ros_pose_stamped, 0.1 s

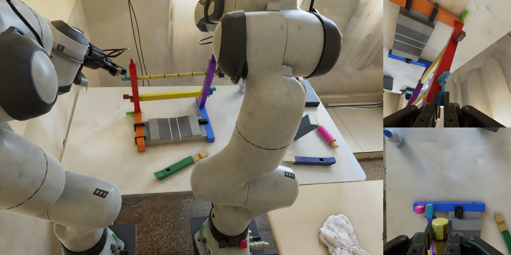R 556 -272 267, 1 1 -100, -100 -8 -1, 23. L 519 110 312, 41 -59 -70, 83 56 1, 10. Camera -317 -1 922, 66 -13 -74, -12 -99 7
right_pose: {position: {x: 0.5556, y: -0.2723, z: 0.2667}, orientation: {x: -0.734, y: 0.679, z: -0.002, w: 0.006}}
right_gripper: {position: 0.0230}
left_pose: {position: {x: 0.5186, y: 0.1099, z: 0.3124}, orientation: {x: 0.433, y: 0.814, z: -0.177, w: 0.345}}
left_gripper: {position: 0.0098}

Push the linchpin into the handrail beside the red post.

right_gripper: {position: 0.0002}
left_pose: {position: {x: 0.5185, y: 0.1089, z: 0.3028}, orientation: {x: 0.434, y: 0.814, z: -0.177, w: 0.343}}
left_gripper: {position: 0.0003}
